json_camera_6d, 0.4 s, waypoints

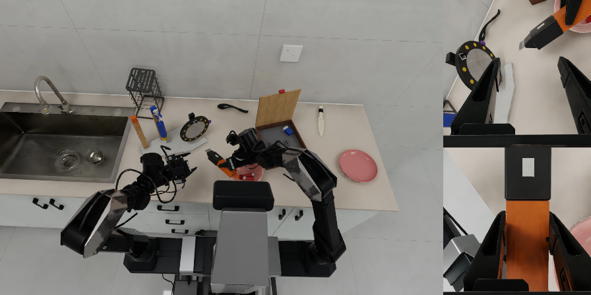R 11 70 1021, -71 24 66, 61 -26 75, 34. L -116 53 922, 66 -34 67, 38 92 9, 51. Camera 1051, 2 -53 -85
{"right": {"position": [0.011, 0.070, 1.021], "rotation": [-0.350, -0.936, -0.038, 0.607, -0.258, 0.751], "gripper": 0.034}, "left": {"position": [-0.116, 0.053, 0.922], "rotation": [0.642, -0.197, -0.741, 0.383, 0.919, 0.088], "gripper": 0.051}}

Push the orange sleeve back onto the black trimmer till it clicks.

{"right": {"position": [-0.001, 0.063, 1.021], "rotation": [-0.200, -0.957, 0.212, 0.637, 0.037, 0.770], "gripper": 0.000}, "left": {"position": [-0.120, 0.058, 0.909], "rotation": [0.601, -0.218, -0.769, 0.472, 0.873, 0.121], "gripper": 0.057}}
